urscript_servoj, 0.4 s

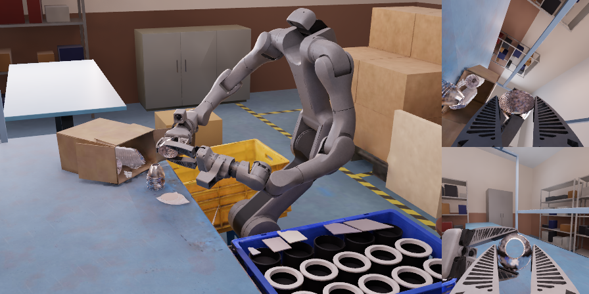R joints -45 -49 -60 -97 48 18 17, 557 77 223, 50 87 -1, 87 -50 0, 69. L joints 80 14 -8 -89 -141 52 16, 556 89 221, 73 -68 13, 25 43 86, 71. Camera 968 1747 857, -32 -88 -34, -94 34 0
servoj([-0.7774, -0.8631, -1.0485, -1.6938, 0.8462, 0.3079, 0.2932]) # right
rq_move(108) # right
servoj([1.3972, 0.2379, -0.1427, -1.5508, -2.4626, 0.9048, 0.2799]) # left
rq_move(104) # left

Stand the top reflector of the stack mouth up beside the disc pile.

servoj([-0.7816, -0.8668, -1.0476, -1.7026, 0.8440, 0.3072, 0.2810]) # right
rq_move(77) # right
servoj([1.3992, 0.2369, -0.1442, -1.5554, -2.4623, 0.9034, 0.2828]) # left
rq_move(114) # left
